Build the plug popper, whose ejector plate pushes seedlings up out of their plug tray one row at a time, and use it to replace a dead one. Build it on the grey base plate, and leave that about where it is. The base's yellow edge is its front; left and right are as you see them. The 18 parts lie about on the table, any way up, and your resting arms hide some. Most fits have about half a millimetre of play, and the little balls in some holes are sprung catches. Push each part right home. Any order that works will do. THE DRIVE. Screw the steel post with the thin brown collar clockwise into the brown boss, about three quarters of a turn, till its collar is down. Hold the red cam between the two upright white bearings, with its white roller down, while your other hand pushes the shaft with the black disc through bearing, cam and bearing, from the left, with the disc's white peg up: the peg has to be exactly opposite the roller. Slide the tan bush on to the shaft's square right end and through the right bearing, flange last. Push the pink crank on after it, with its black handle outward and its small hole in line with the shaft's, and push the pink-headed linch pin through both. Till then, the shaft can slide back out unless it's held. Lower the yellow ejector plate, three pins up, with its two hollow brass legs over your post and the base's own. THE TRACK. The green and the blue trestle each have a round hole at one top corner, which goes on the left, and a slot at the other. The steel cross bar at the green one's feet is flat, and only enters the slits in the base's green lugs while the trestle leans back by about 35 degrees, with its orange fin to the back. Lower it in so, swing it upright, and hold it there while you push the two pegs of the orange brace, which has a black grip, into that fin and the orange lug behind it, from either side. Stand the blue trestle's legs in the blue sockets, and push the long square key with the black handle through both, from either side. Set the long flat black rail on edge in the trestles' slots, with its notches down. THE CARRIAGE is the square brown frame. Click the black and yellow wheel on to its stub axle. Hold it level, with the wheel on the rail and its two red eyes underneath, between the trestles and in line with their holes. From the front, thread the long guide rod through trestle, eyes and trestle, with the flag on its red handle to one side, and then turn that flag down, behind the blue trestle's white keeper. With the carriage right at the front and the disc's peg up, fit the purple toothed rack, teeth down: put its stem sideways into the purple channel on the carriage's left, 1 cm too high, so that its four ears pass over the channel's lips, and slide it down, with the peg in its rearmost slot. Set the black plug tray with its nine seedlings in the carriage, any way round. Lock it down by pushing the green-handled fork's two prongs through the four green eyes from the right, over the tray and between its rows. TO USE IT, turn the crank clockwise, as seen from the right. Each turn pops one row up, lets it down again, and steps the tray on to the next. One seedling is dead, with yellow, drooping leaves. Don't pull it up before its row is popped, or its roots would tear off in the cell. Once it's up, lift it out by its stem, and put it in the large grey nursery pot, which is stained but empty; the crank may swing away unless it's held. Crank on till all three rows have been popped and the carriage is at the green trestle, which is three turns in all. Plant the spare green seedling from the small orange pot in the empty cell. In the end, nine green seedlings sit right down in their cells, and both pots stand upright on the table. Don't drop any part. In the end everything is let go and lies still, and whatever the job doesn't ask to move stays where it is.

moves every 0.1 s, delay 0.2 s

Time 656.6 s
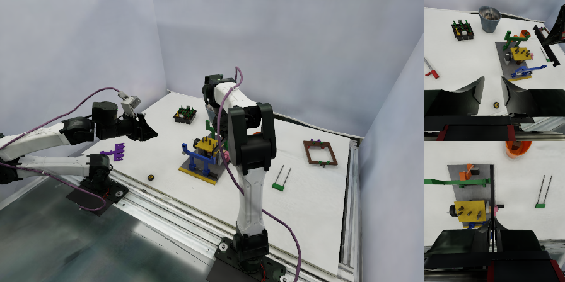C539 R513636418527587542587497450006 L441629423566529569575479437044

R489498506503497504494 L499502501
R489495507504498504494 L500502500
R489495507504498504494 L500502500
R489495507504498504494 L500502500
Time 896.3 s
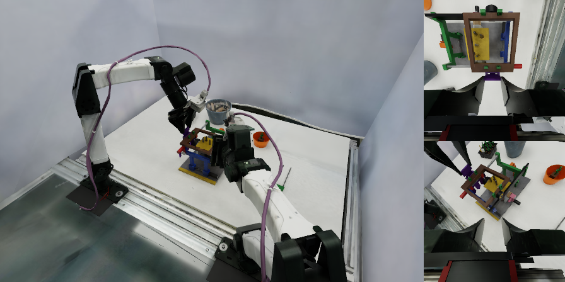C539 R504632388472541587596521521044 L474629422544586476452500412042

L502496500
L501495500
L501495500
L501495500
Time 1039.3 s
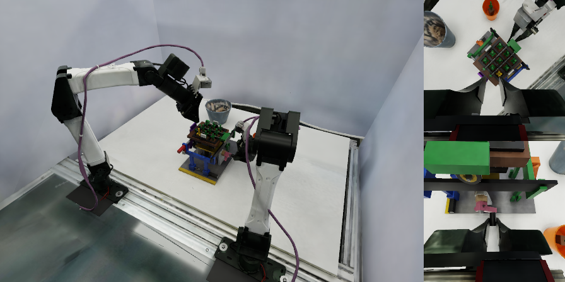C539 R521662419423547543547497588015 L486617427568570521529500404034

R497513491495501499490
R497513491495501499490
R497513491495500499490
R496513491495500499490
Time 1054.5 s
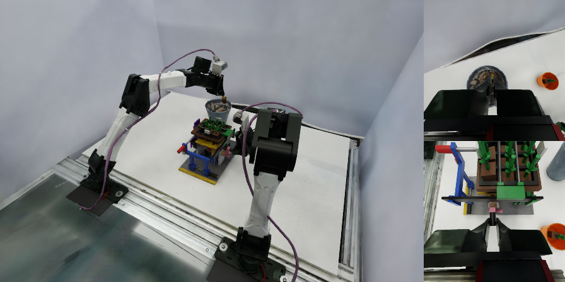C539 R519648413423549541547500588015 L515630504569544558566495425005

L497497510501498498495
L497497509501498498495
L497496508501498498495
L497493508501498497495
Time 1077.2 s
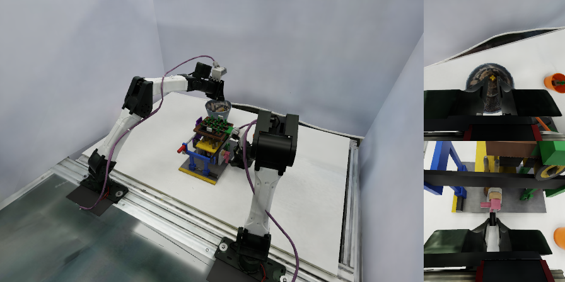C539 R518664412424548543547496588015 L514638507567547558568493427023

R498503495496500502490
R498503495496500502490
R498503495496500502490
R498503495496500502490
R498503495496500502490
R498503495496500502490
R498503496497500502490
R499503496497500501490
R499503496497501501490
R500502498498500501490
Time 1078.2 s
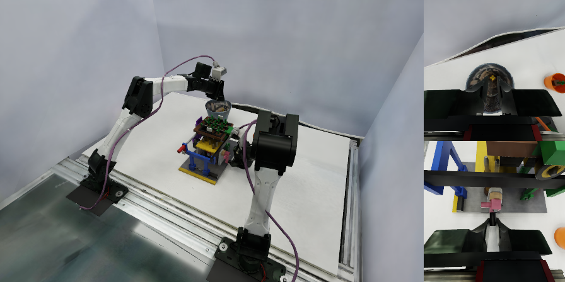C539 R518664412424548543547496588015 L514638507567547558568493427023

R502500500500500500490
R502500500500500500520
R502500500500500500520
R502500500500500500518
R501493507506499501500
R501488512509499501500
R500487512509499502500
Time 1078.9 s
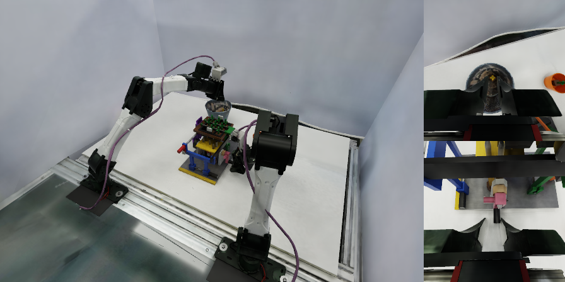C539 R518668409425553539548503588034 L514638507567547558568493427023

R500487512509499502500
R500486512509499502500
R500486512510499502500
R499486512510498503500
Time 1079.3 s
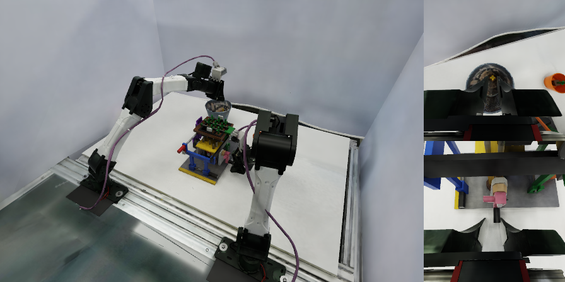C539 R519668409425554539548503588034 L514638507567547558568493427023

R499486512510498503500
R499485512510498503500
R499485512510498503500
R499486512510498503500
R499485513510498503500
R499485513510498503500
R499485512510498503500
R499485513510498503500
R499485513510498503500
R499485513510498503500
R499485513510498503500
R499485513510498503500
R499486512510498503500
R499486512509499503500
R499486511508499503500
R498487510508499503500
R499487510508499502500
R499487510508499502500
R499487510508499502500
R499487510508499502500
R499487510508499502500
R499487510508499502500
R499487510508499502500
R500488509507499502500
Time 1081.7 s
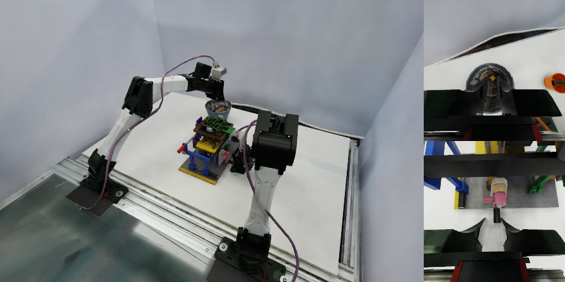C539 R519668409425553540548502588034 L514638507567547558568493427023

R500490507506499501500
R501493505504500500500
R501494504503500500500
R502495504
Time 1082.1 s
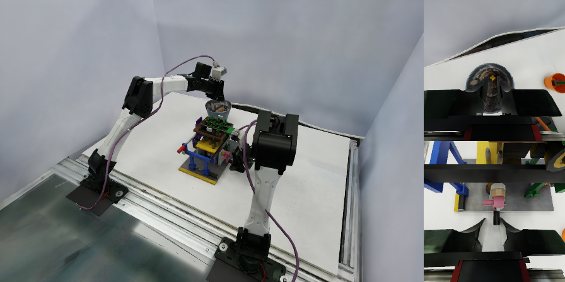C539 R518666410423550541547500588034 L514638507567547558568493427023

R501495503
R501495503
R502496503
R502496503
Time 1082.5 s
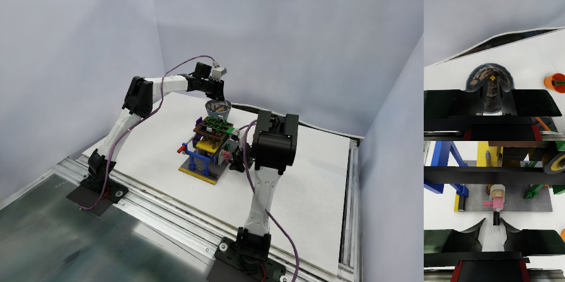C539 R518666411423549541547499588034 L514638507567547558568493427023

R502496503
R502496503
R502496503
R502496503
R502496503
R502496503
R502496503
R502496503
R502496502
R502496502
R501498502
R501499502
R501499502
hold
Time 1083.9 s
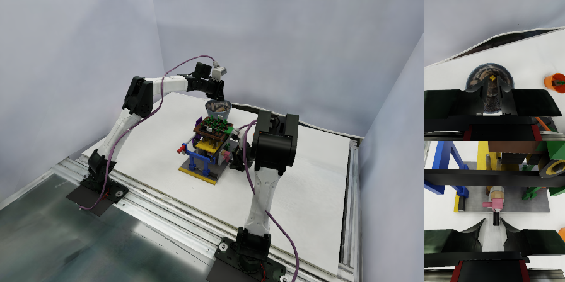C539 R518665411423549542547498588034 L514638507567547558568493427023

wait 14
R502496491497499500500
R503491482494498501500
R509485481491501500500
R515480483489505499500
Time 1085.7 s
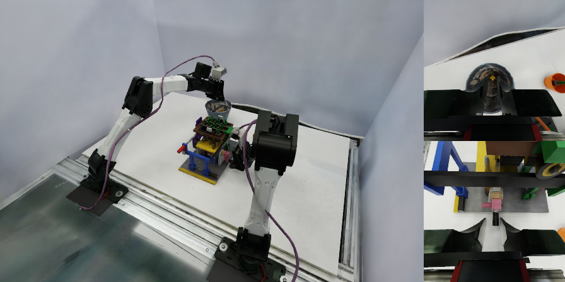C539 R518664411423549541547499588034 L514638507567547558568493427023

R523474498487510496500
R528471511486514493500
R531476521486518492500
R531485523485520492500
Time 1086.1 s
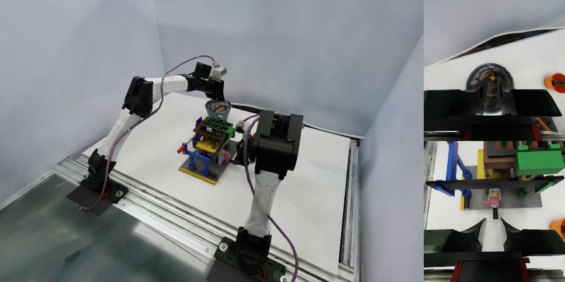C539 R522655411426552543551502586034 L514638507567547558568493427023

R525498515485518494500
R527506518485519494500
R529512522485521495500
R525517518486518496500
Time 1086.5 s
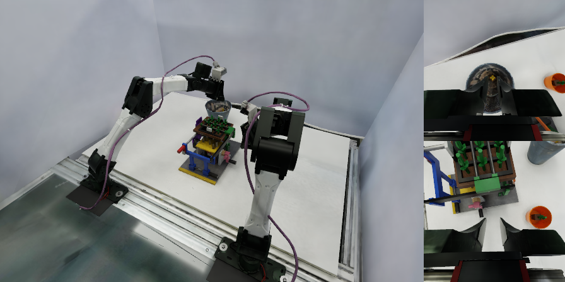C539 R530644421437559551564501577034 L514638507567547558568493427023

R527517521488521496500
R530516524489523495500
R525515521492519495500
R529515527493521495500
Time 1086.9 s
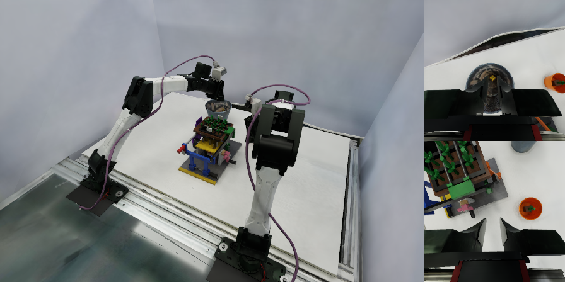C539 R537644427448565555576505565034 L514638507567547558568493427023

R530516528493523496500
R535514533494527496500
R537514535495529496500
R536510534497528496500
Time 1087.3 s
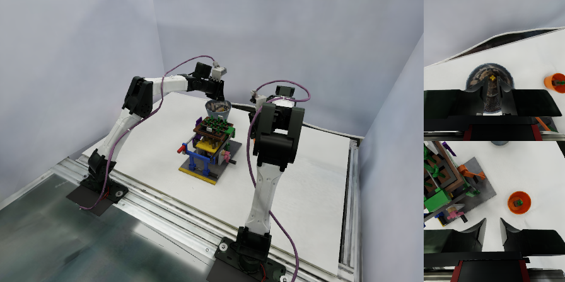C539 R544644434461569561587505549034 L514638507567547558568493427023

R533507534499525497500
R526507526499519497500
R521509524500515497500
R517512522501512497500
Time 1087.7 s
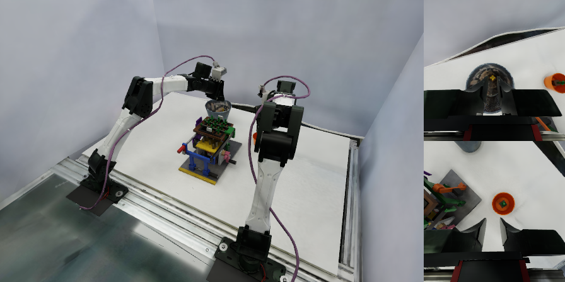C539 R553643443477571567596504528034 L514638507567547558568493427023

R514513519501509497500
R510519515499506497500
R506522512498504498500
R504523510498503498500
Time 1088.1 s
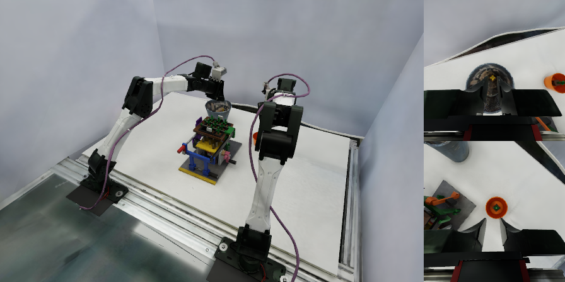C539 R556643447484570569598504519034 L514638507567547558568493427023

R503523509498502498500
R502520508499502497500
R503513508500502497500
R503508508501502496500
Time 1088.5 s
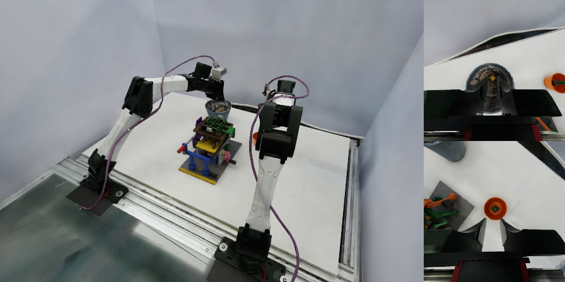C539 R557645448485571569598505517034 L514638507567547558568493427023

R503508506500501497500
R502509506500501497500
R502509506500501497500
R502509506500501497500
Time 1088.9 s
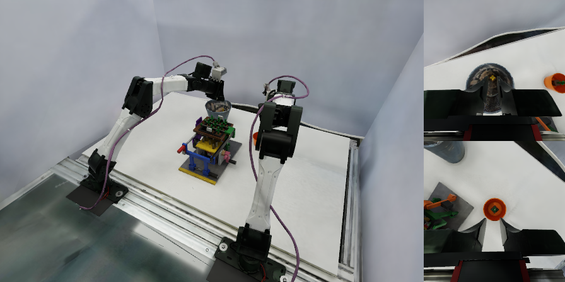C539 R557645449485570570599504517034 L514638507567547558568493427023

R502509506500501497500
R502509506500501497500
R502509506500501497500
R502509505
R501509504
R501508501
R501506500
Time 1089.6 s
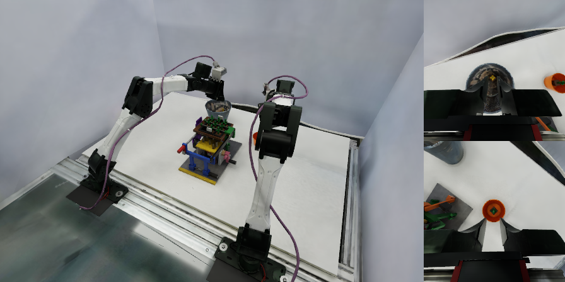C539 R558646450487570570599502516034 L514638507567547558568493427023

R501505500
R500505500
R500505499
R500506499
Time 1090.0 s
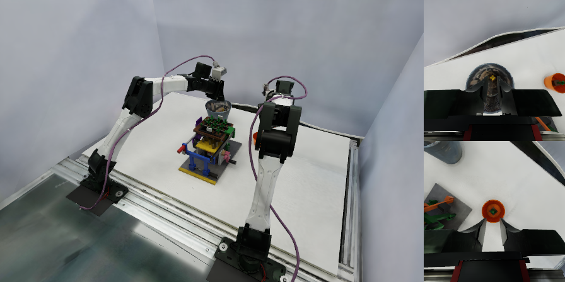C539 R558646451488570570599501516034 L514638507567547558568493427023

R500506499
R500506499
R500506499
R500506499
R500506499
R501511505501502499500
R502516511503505498500
R500522510502505499500
R497529506499504500500
R497529502497503501500
R499525501497502501500
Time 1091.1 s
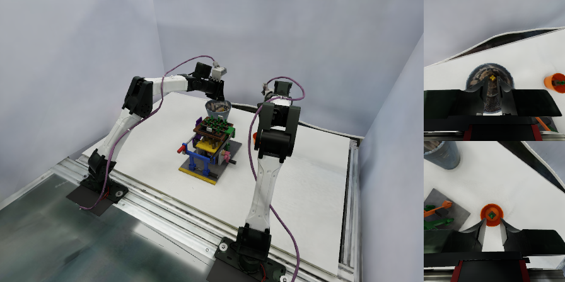C539 R558647454491567573599499513034 L514638507567547558568493427023

R499521500
R499519500
R498520499
R498522498497500501500
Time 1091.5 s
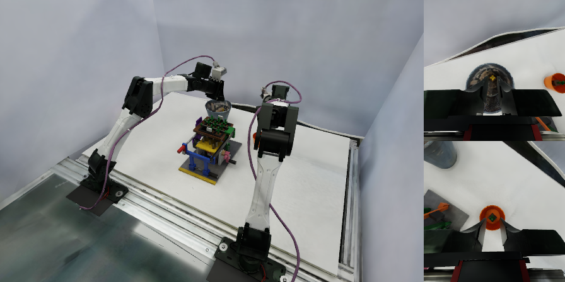C539 R558651455492567573599499512034 L514638507567547558568493427023

R497523498496500501500
R498521497496500501500
R498517496496500501500
R498513496497500501500
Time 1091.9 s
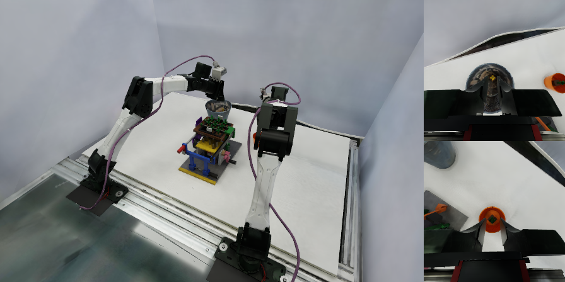C539 R558654456492568573599499512034 L514638507567547558568493427023

R499510496
R499510496
R499510496
R499510496
R499510496
R499510496
R499510496
R499510496
R499510496
R499509496
R499508497
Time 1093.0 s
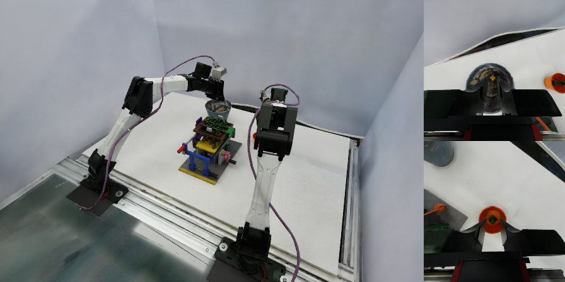C539 R557655456492568572599500512034 L514638507567547558568493427023

R499504498
hold
hold
hold
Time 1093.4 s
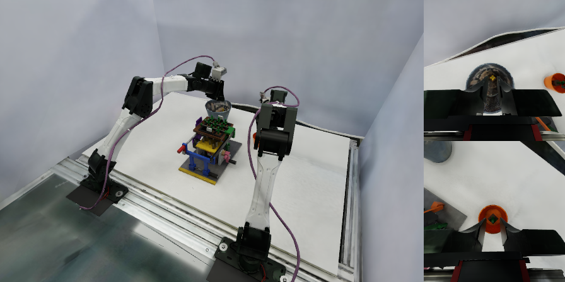C539 R557658455491570571599500512034 L514638507567547558568493427023

R500499500500501500465
R500499500500501500465
R500498500500501500478
R499501497499500500495
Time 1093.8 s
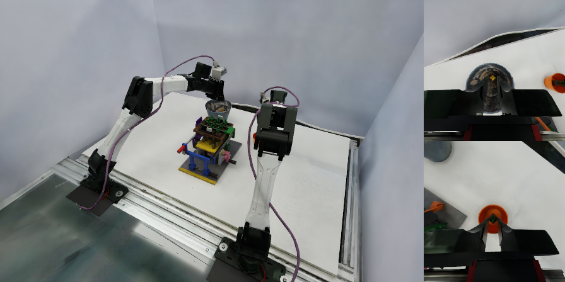C539 R557658455491569572599500512014 L514638507567547558568493427023

R499501498499500500495
R499501498499500500495
R499501497
R499501498
R499501497
R499501497
R499501497
R499501497
R499501497
R499501497
R499501497
R499501497
R499501497
R499501497
R499501497
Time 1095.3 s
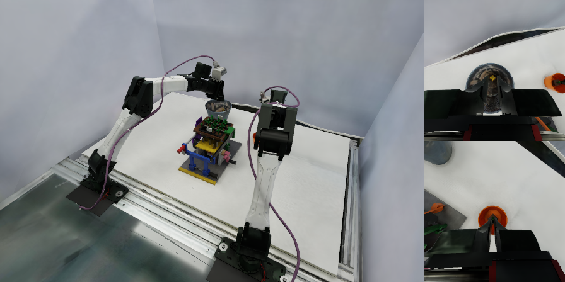C539 R557657456492569572599500511005 L514638507567547558568493427023

R498494494496500501495 L491495489498502502521
R497487491495500501495 L482490478496504504521
R496480488493500502495 L473485468494506506515
R497481489493500502495 L478473475497505504500
R497474490495500501495 L477462476499507502500
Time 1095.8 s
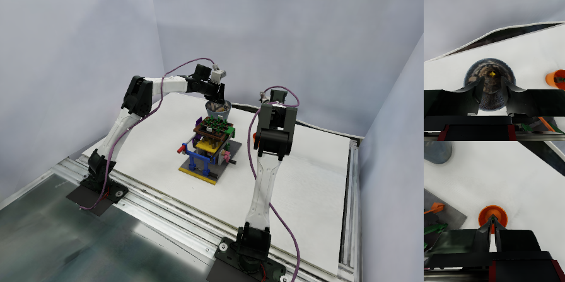C539 R557657455492570571599501511005 L511643504565552555568493427044

R499467495497500501495 L472466475498507503500
R499461497 L464477468495508506500
R500460500501501500495 L467483471495508506500
R497457503 L466486471494509506500
